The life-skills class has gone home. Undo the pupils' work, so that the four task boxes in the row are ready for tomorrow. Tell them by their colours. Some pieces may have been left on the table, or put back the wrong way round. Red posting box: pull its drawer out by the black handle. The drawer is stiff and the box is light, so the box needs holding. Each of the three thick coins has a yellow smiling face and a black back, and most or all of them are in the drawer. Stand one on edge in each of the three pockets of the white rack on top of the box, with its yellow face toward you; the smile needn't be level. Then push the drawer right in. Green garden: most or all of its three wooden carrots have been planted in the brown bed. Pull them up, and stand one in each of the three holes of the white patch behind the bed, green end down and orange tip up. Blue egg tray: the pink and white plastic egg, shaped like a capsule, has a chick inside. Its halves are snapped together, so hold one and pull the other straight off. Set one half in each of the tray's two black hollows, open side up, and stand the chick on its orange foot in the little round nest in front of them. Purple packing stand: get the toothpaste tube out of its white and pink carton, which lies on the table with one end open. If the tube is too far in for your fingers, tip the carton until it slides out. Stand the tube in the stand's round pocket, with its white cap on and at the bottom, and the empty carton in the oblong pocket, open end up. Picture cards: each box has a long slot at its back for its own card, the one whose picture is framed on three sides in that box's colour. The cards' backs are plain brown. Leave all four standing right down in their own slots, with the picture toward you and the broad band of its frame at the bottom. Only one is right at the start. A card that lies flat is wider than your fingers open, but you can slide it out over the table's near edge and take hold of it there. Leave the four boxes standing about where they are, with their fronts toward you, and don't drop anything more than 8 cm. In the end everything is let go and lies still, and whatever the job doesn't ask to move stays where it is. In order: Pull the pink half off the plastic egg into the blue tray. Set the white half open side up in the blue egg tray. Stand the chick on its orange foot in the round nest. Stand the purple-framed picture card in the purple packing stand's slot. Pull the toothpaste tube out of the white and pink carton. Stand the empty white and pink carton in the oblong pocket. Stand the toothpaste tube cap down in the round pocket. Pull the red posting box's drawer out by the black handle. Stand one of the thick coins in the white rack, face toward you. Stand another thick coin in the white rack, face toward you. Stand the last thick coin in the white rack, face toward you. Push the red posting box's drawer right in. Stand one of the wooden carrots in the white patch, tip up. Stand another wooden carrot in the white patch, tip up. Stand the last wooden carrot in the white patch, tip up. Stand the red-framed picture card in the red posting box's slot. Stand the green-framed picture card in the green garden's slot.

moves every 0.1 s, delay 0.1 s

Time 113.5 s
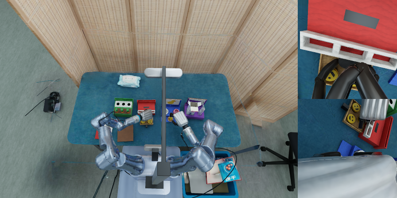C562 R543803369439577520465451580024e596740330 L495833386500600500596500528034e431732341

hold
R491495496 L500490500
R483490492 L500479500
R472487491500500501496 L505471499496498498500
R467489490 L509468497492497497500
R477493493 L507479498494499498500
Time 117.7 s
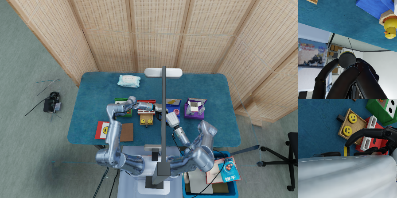C562 R528806369439577520465451580024e590747329 L527808371535548420588513546035e458715347

R499507503
R500505503
R500502501
hold
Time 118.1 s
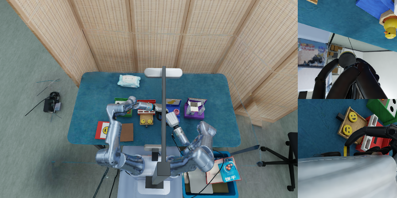C562 R528807370439577520465451580024e589748329 L527808371535548420588513546035e458715347

R501500500500500500476
R501500500500500500476
R501500501500501500494
R501500500500501500494
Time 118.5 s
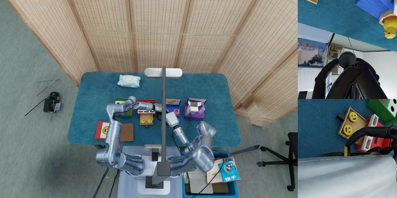C562 R528808370439577520465452580010e589748329 L527808371535548420588513546035e458715347

R501500500500500500494
hold
hold
hold
